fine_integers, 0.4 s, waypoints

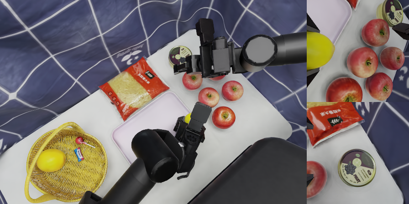R 385 -257 119, 40 12 -91, -43 -85 -30, 72. L 224 -162 79, 31 -53 -79, -86 -50 0, 55. Camera 168 45 832, 25 -19 -95, -60 -80 0
38473,-25750,11896,-27742,7272,-5302,7151,22351,-16177,7942,23443,-13485,7994,5453

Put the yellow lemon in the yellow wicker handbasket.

43843,-22398,10767,-26404,3714,-4245,7030,23264,-9779,13161,23467,-13445,8074,3838
